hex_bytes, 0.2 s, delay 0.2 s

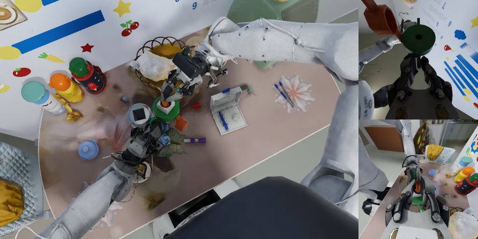R -39 580 217, -72 20 -66, -67 3 74, 10. L -76 643 162, 55 -36 75, -79 7 61, 9. Camera 914, 0 97 26, 100 0 0

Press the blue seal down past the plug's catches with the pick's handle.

8598057DE800800800FFF8067F97F98047FC7FAFFF
